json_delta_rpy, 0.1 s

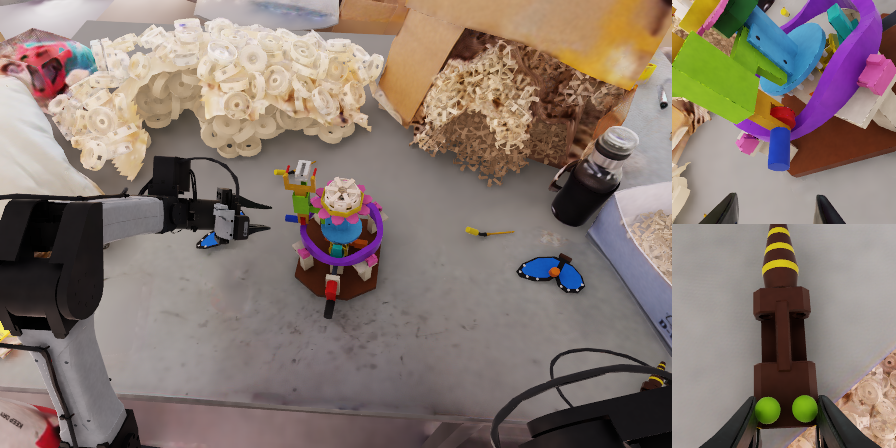R 172 -569 29, 53 -37 -76, -58 -81 -1, 30. L 443 108 109, 33 -88 -35, -73 0 -69, 37. Camera -48 -95 761, 60 7 -80, 12 -99 0

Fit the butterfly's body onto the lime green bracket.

{"right": {"position": {"x": 0.3, "y": 7.4, "z": 7.9}, "rotation": {"roll": 1.5, "pitch": 0.5, "yaw": 0.0}, "grip": 0.20}, "left": {"position": {"x": 1.2, "y": -1.6, "z": 5.0}, "rotation": {"roll": -3.2, "pitch": 2.5, "yaw": 1.6}, "grip": 0.39}}
